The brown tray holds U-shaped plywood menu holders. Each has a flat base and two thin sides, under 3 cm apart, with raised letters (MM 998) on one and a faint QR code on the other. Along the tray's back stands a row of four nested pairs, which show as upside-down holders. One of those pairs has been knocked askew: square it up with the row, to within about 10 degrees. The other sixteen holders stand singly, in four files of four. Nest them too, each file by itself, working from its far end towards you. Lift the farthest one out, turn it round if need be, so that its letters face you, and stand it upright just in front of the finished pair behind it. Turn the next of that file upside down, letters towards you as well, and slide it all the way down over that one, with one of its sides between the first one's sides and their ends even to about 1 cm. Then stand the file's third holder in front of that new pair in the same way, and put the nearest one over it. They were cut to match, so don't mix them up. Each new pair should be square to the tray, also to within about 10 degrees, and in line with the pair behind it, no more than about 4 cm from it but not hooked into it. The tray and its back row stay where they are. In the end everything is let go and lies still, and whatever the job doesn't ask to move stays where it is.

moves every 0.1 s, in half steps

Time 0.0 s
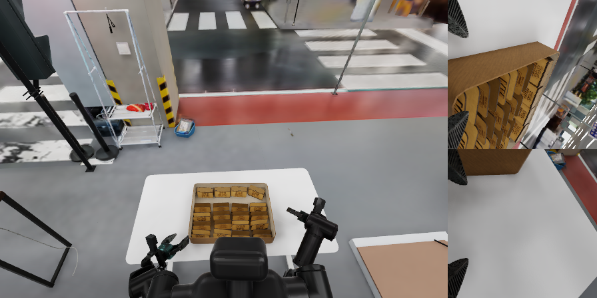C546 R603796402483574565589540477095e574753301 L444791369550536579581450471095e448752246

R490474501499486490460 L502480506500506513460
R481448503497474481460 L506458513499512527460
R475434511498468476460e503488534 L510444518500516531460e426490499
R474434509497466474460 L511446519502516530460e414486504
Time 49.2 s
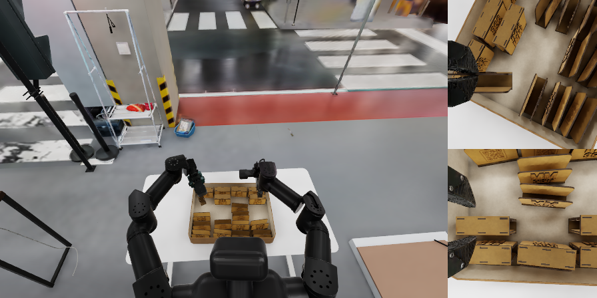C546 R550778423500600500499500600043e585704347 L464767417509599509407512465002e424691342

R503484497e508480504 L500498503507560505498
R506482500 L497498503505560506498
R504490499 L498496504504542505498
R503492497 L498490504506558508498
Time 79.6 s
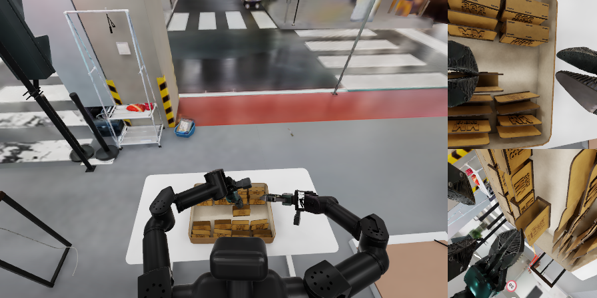C546 R548758405410532530456430443049e629694316 L524772399544590501507497400002e437696346

R499504498490504522500 L498436504489482481498
R499506498488506520500 L500438503488480476498
R500508497490504519500 L493458498485478473498
R500504497491502521500 L489474493482478473498
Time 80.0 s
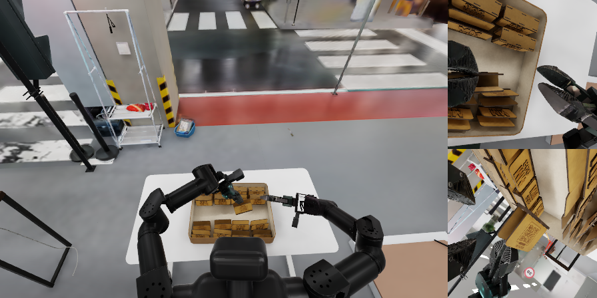C546 R548757405407519531466420450049e628697317 L523762399558581500520485403002e430698343

R495508470488504520500 L484490490481480474498
R489508441488504520500 L485492492481480474498
R486508425488502520500 L484494490479480476498
R485506426488500520500 L484492490478482474498
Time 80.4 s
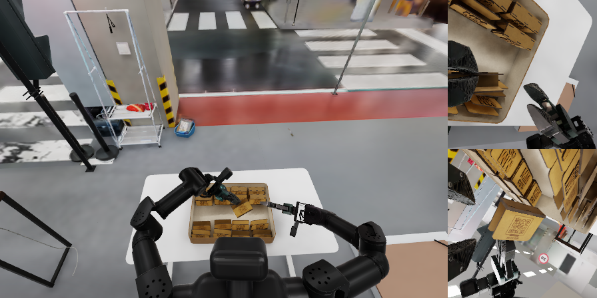C546 R545757395406507532478413456049e630699312 L520760397572569498529466411002e423705338

R479506429487500522500 L482492491478484474498
R476506431487500522500 L482494494477482475498e478542471
R466504435488498520500 L478492490477484475498e480540470
R462502446489500517500e502520480 L476492487478486477498
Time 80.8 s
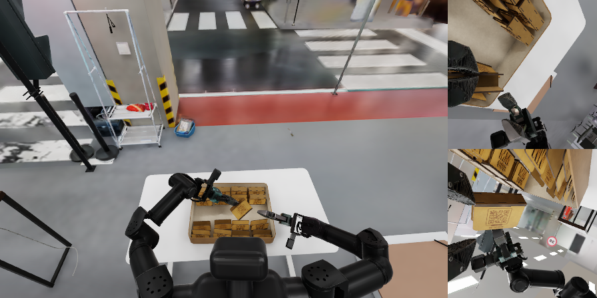C546 R539757382405496532492407463049e632701308 L516758394584555496531447421002e418712333

R472500464492500512500e501518486 L479496494486490486498
R476500478492500515500 L484494493483492483498
R474496488491498518500 L481492490479490478498
R475500489495498512500 L482500497486492486498
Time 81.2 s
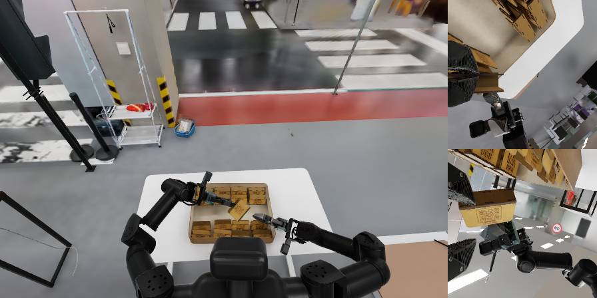C546 R534756378406487533502405469049e631705307 L513758392590544496529433431002e415716329

R482502494 L486496496484494484498
R482500494 L486488493476492478498
R485500494 L487498498484492487498
R487500498 L489500499483494486498
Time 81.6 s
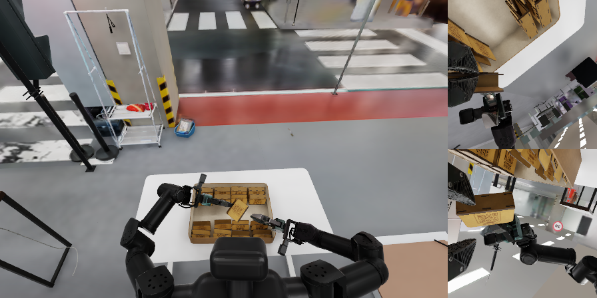C546 R532756378406487533503405469049e630706307 L510756391595532495523422442002e414718327

R486500499 L490492495476494478498
R489498499 L490502498484496487498
R489498499 L493498498484496484498
R487500500 L493492498476496478498
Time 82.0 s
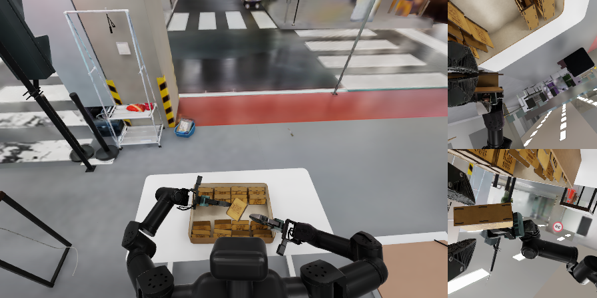C546 R530756378406487533503405469049e630706308 L509755390598519494514412455002e415720326

R484498500 L488498495471496478498
R484496503 L489496496471498478498
R488496502 L493500498483498486498
R494498500
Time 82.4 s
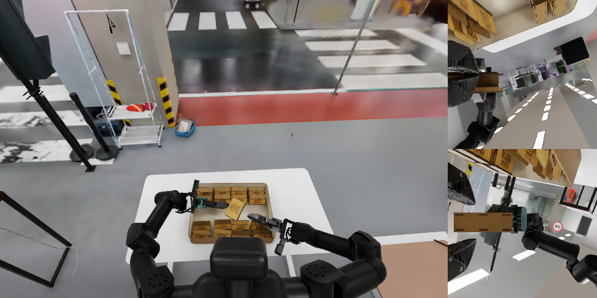C546 R528756378406487533503405469049e630707308 L507755389600506494504405469002e418722327

hold
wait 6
R474496506
R449492514
R451488513
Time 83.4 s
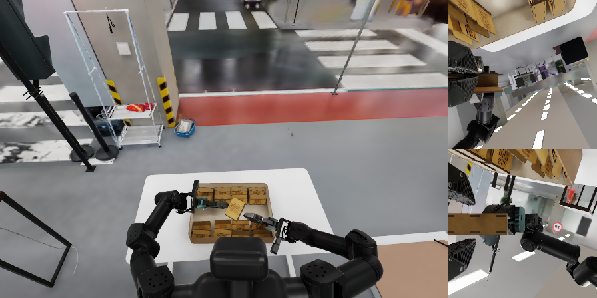C546 R521756379406487533503405469049e628708311 L507755390600505494503405469002e418722327

R468490511
R482494507500498500495
R488496505500498500495
R497498505500500500473
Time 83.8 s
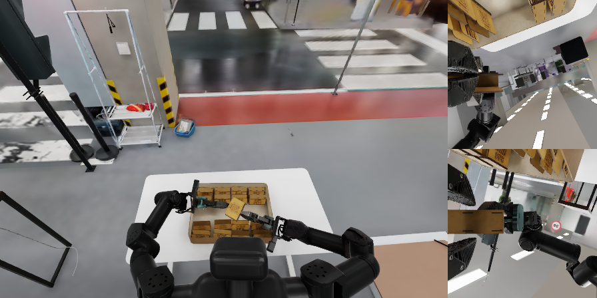C546 R517755380406487531503405469044e626709313 L507755390600505494503405469002e418722327

R500500503500500500475
R503500503500500500482
R501500502500500500488
R501500502500502500488
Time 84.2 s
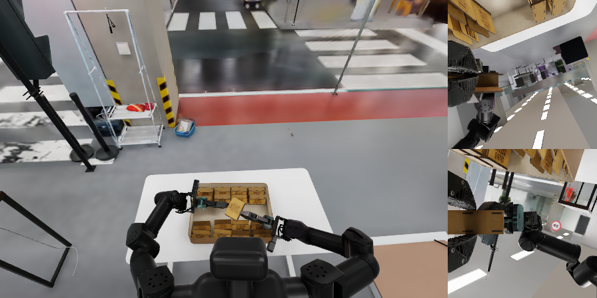C546 R517755380406487532503405469034e626710313 L507755390600505494503405469002e418722327

R501500502500502500488
L500502500500500500514
L500500500500502500507
R512502495 L484498509
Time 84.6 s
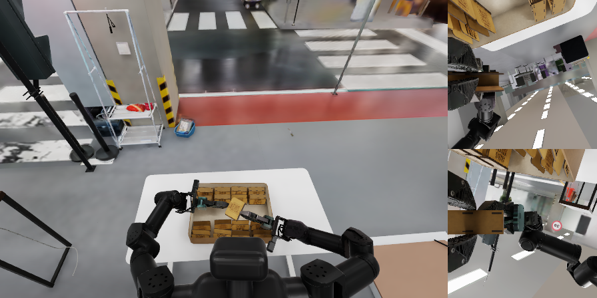C546 R518754381406486532503405469034e626709312 L506754390600505493502405469008e417721327

R522504489 L467496517
R517508504486506493490 L448498515509498508500
R504510517474514488490 L437502509519498516500
R499502524471516488490 L439504505523498518506
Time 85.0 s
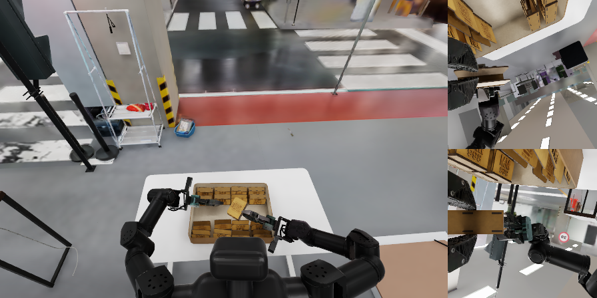C546 R520757383408497540495402482034e629706310 L496754392599512495509408461008e413718326

R499502524471516488490 L449502504524500516506
R498500525473516489490 L460506502528502518505
R498500525473516489490 L467512501530504520500
R498500525471518488490 L473514499528504521500
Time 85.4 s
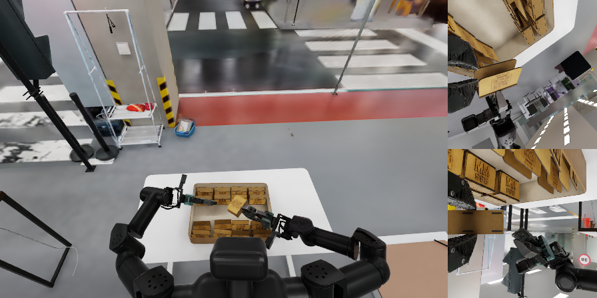C546 R520759389415516550485401506034e631703308 L488756393596526498520421443014e405715321

R499500527473518486490 L473516499528504521500
R497500524473516489490 L475516498529506522500
R498498525473516489490 L475518498528508524500
R498500525473516486490 L475516498527510522500
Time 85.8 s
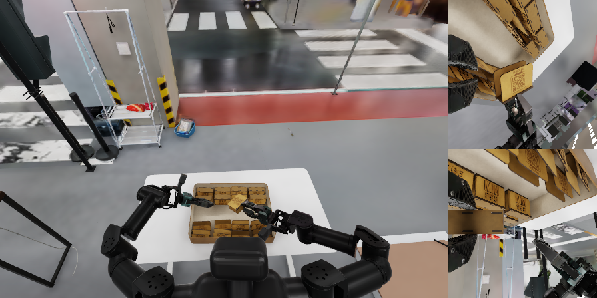C546 R521761394425537555477408530034e631701309 L482759393591542501529438427014e400712317

R495498525474516488490 L474514501527510522500e484496484
R491496523473516489490 L474514501527510522500e486496483
R492498525471516488490e482512525 L476512499527510522500
R491496526473516489490e477516532 L470516502525512523500
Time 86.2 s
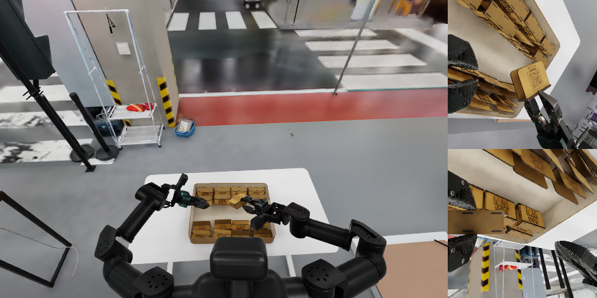C546 R522762400437556554473420553034e628701314 L477762394583556504532460414014e397710314

R489500525473516489490 L469518500525514523500
R491502523473516489490 L470516499525516523500
R491496526473516489490 L473516499522516523500
R494500526471516488490 L479514500521516524500
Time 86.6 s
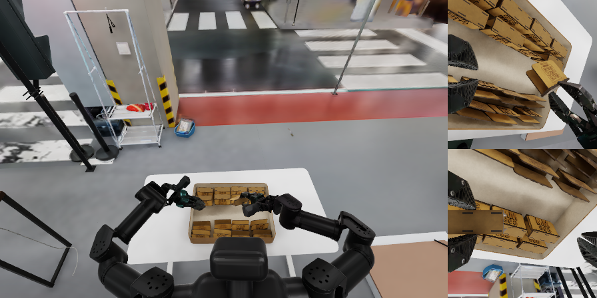C546 R521765404450573546474437573034e621703323 L471765395573568507527481406014e394707313

R491496526474516488490 L480512498521516524500
R492498522474516488490 L483510499521518524500
R493500519474516488490 L486510499521520524500
R494500518473516486490 L489510499519520526500
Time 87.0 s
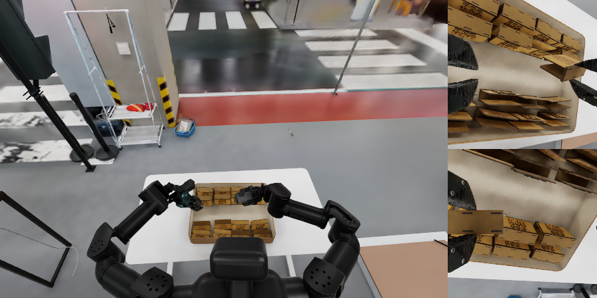C546 R522766408463586534479456588034e611702334 L467768395560579510516501401014e393705312

R492500515471516488490 L487510498516520526500
R493502514471516488490 L487510498516520526500
R496504511473516486490 L487510500516522526500
R496504508473518486490 L493506498509514514500
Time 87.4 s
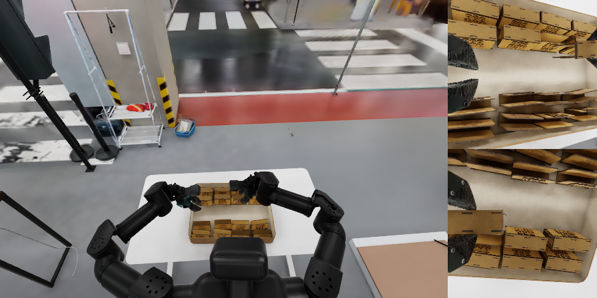C546 R521767410475595518488479597034e598698344 L465769395548587513501514401014e393703313

R495504507473518486490
R496504508471516485490
R498506510470516486490
R498502510485510492490e450494516
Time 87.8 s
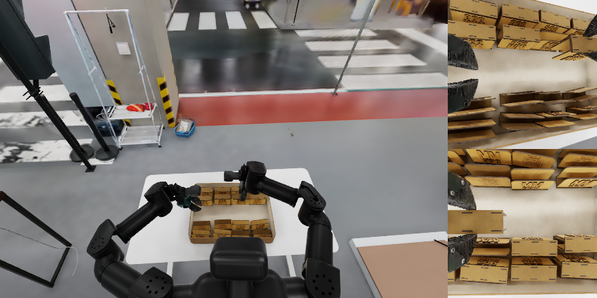C546 R521768411485599500498499600034e584694350 L465769395547587513500514401014e393703314

R498500504
hold
hold
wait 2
R496504527
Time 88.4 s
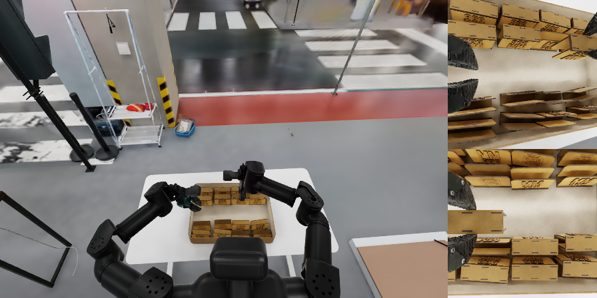C546 R521768411486599500499500600034e582694351 L465769395547587512500514401014e393703313

R493508550
R492510556
R493514550
R496526529
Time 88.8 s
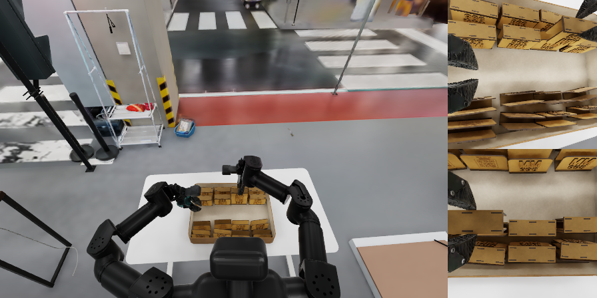C546 R519771422486599500499500600034e572695352 L465769395547587512500514401014e393703313

R499538511498502501490
R500552506
R501556504
R497560503
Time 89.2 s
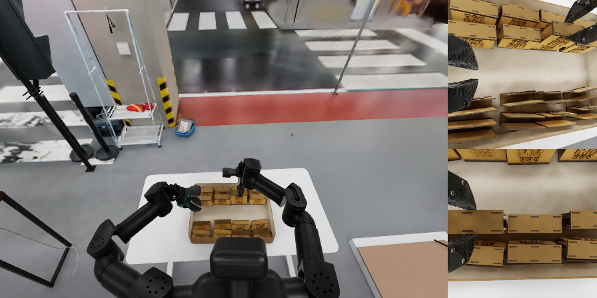C546 R519781424485599500500500600034e568699352 L465769395547587512500514401014e393703313

R500562506
R500550503
R500538500
R499522498
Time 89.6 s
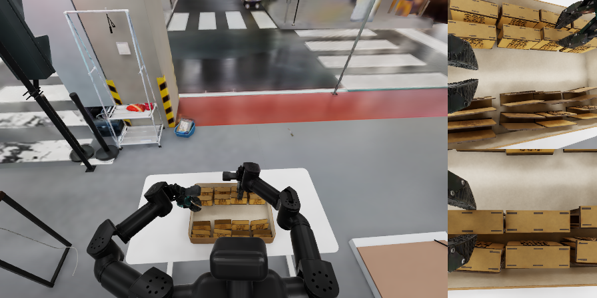C546 R519790424485599499500501600034e564703351 L465769395547587512500514401014e393703313

R499512498
R500506500502500499514
R500504500502500499510
R500500500500498500508
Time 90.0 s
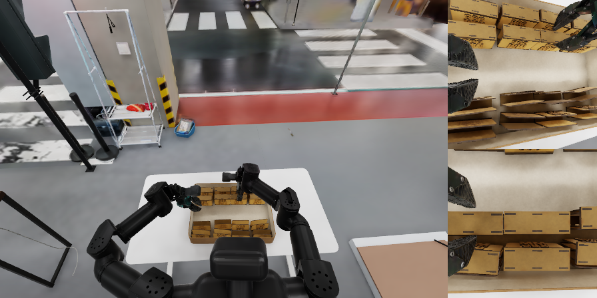C546 R519791424485599499499500600042e564703351 L465769395547587512500514401014e393703313

R504498502
R504470502
R501442502
R501452476502500499472
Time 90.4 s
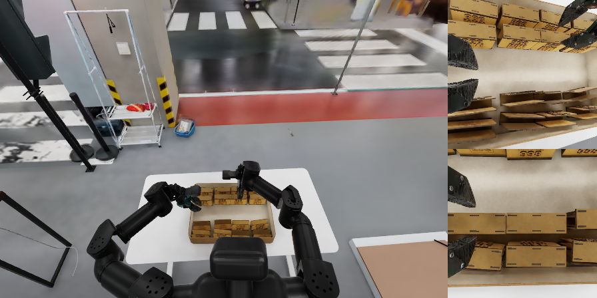C546 R519785424485599499499501600042e565701351 L465769395547587512500514401014e393703313

R502478446502500499472
R502494431500498500478
R502498428498498501491
R500500429
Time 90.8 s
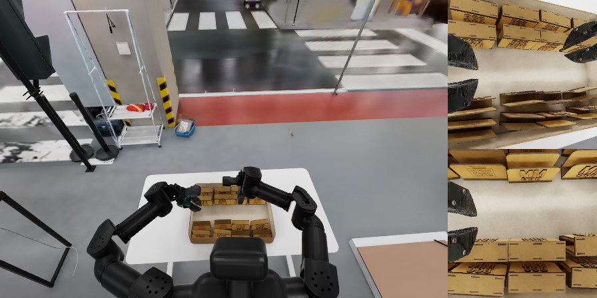C546 R520782410486599500500500600016e580702349 L465769395547587512500514401014e393703313

R502502428e547524481
R502506428e541526481
R500508429
R501508433
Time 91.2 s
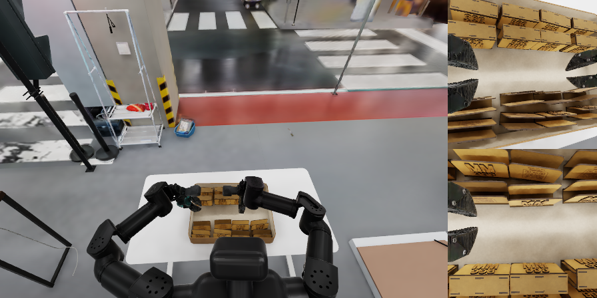C546 R521783396486599500500500600016e588706346 L465769395547587512500514401014e393703313

R501506439
R500506453
R500504463
R500502469
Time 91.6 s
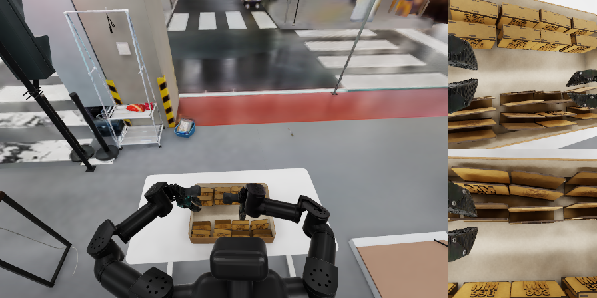C546 R521784387486599499499500600016e591708344 L465769395547587512500514401014e393703313

R501502473
R500502479
R500502482
R500502484
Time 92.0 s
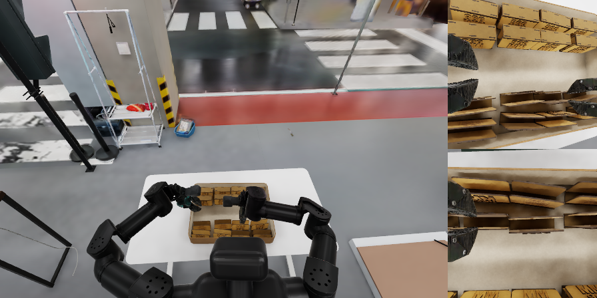C546 R521784383486599499499500600016e593709343 L465769395547587512500514401014e393703313

R501502486
R501502492
R499500490
R500500487
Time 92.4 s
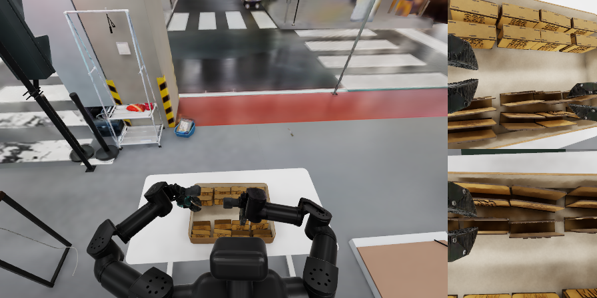C546 R521784381486599499499501600016e593710342 L465769395547587512500514401014e393703313

R499502490
R499502496
hold
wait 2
R499516498
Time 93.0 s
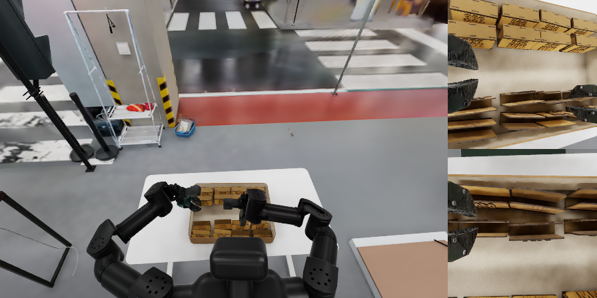C546 R521785380486599499499501600016e594710342 L465769395547587512500514401014e393703313

R497532497502502499500
R497540497
R497538497
R500530497
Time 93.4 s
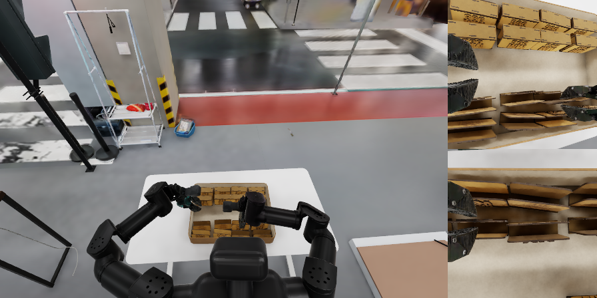C546 R521792380486599500501500600016e592714341 L465769395547587512500514401014e393703313

R500520497
R497510500500500500485
R498506501500500500485
R498502501500498500491
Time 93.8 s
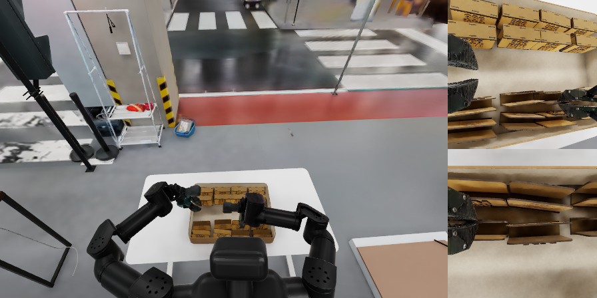C546 R521794379486599500501500600003e592715340 L465769395547587512500514401014e393703313

hold
R500484500
R502468499
R500430503
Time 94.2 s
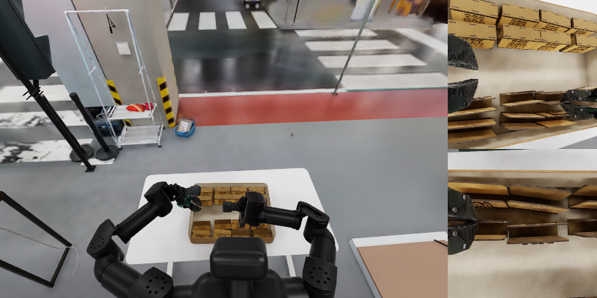C546 R521789379486599499500501600003e593712341 L465769395547587512500514401014e393703313

R501400502
R498388523508498501499
R501390538514498501499
R502436527511498501499
